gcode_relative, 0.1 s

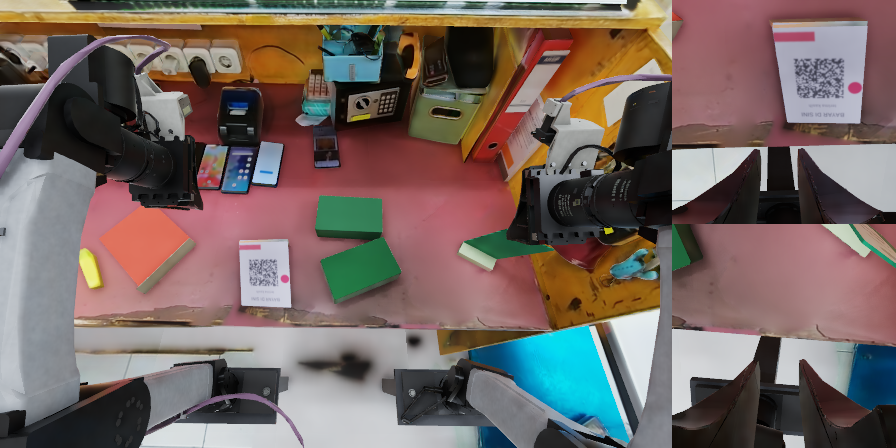R 227 -267 293, 46 7 -89, 8 -100 -3, 21. L 279 245 282, 43 -5 -90, 0 -100 5, 19. Camera 31 12 694, 45 0 -89, 1 -100 1

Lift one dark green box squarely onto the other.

T1 G91 G1 X10.0 Y13.0 Z-18.7 A2.0 B0.6 C3.3 S0.0
T2 G91 G1 X-4.2 Y-18.5 Z-19.7 A-1.7 B1.2 C0.9 S0.0
